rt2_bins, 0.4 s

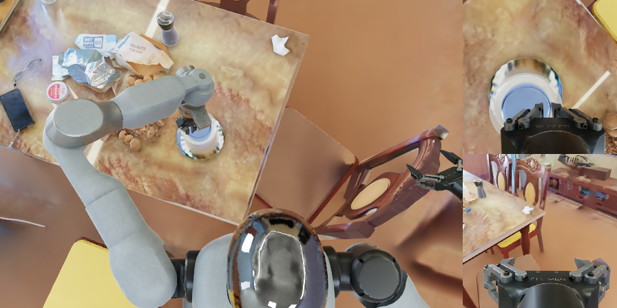R 299 -473 300, 76 29 -58, 37 -93 1, 102. L 466 188 98, -6 13 -99, -42 90 14, 15. Camera -12 57 1337, 31 0 -95, -3 -100 0

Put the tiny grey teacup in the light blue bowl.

0 128 128 128 128 128 128 0 140 125 151 127 123 126 118
